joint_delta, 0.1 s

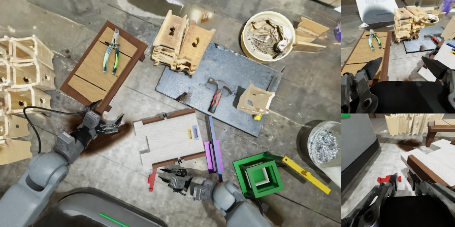R joints -11 44 -88 76 34 30 -28, 247 -72 104, -17 81 -57, 98 21 -1, 29. L joints 92 -76 -27 -116 -11 29 1, 422 200 231, 81 -13 -57, -16 -99 1, 101. Camera 423 -39 1003, 8 4 -100, 41 -91 0

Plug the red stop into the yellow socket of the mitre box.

R431550540393485547481499
